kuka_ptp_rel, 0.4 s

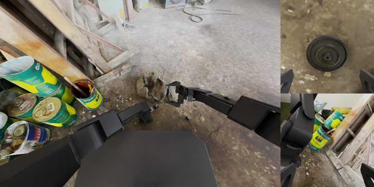R joints -32 39 66 -66 16 10 -67, 497 -132 299, 0 100 0, 71 0 70, 99. L joints 23 -4 -62 57 18 -13 -66, 427 -5 81, 0 -1 -100, -90 -43 0, 99. Torso joints 315. Base. Camera 217 26 785, 50 0 -86, 0 -100 0

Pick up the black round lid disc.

R: GRIP(100.0)
L: PTP_REL {A1 0.44, A2 1.23, A3 -0.54, A4 -3.43, A5 -0.39, A6 -0.64, A7 2.79}
L: GRIP(100.0)
